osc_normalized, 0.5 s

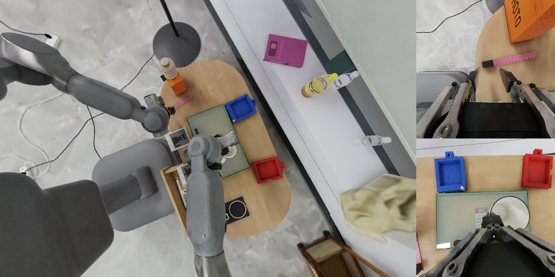R 501 43 133, 35 -3 -94, 8 -100 6, 5. L 284 322 63, 2 37 -93, 100 -2 1, 46. Camera 411 54 841, 2 6 -100, 93 -37 0

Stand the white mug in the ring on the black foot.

[-0.051, -0.391, 0.004, 0.003, 0.014, 0.036, 1.00, 0.000, 0.000, 0.000, 0.000, 0.000, 0.000, -0.04]
